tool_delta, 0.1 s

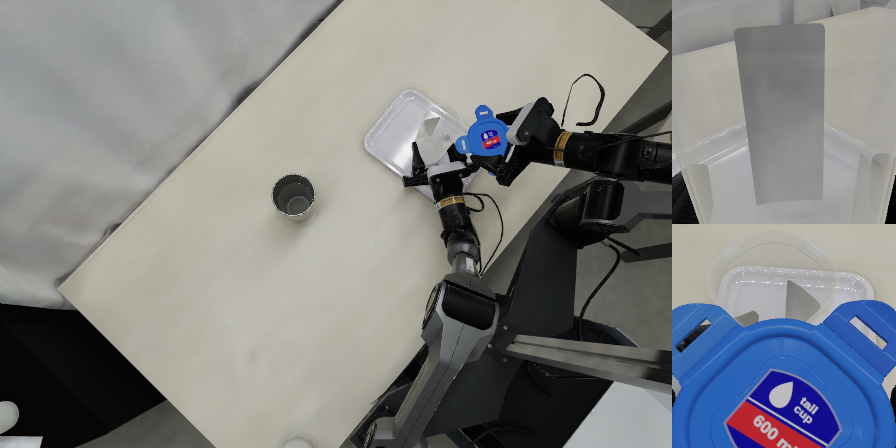R 283 760 296, -60 70 39, 55 0 84, 87. L 204 899 336, -21 16 96, 98 1 22, 66. Camera 965, -1 98 18, 100 1 0

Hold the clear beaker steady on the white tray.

R538501531502486501489 L500500500500500500493
